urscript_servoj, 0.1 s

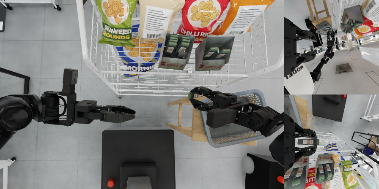R joints -22 -80 56 -128 -8 23 25, 361 -218 59, 35 44 -83, 92 0 38, 29. L joints -23 53 -44 -99 97 51 -44, 293 22 194, -9 -100 1, -28 4 96, 43. Camera 300 6 697, 11 -3 -99, -2 -100 3
servoj([-0.3758, -1.3998, 0.9710, -2.2283, -0.1331, 0.4052, 0.4297]) # right
rq_move(176) # right
servoj([-0.4007, 0.9308, -0.7703, -1.7349, 1.6981, 0.8907, -0.7626]) # left
rq_move(139) # left

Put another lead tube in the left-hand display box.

servoj([-0.2306, -1.4009, 0.9107, -2.2171, -0.3305, 0.2624, 0.0845]) # right
rq_move(207) # right
rq_move(137) # left
